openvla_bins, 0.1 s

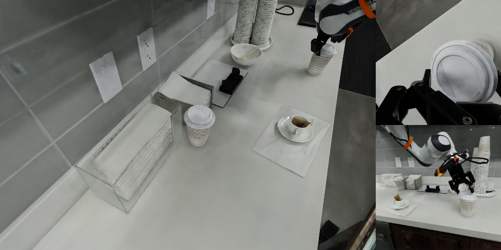R 595 -333 915, 44 40 80, -76 65 9, 79. Camera 576, 1 -67 -74

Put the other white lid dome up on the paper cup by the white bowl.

129 128 128 127 127 129 255
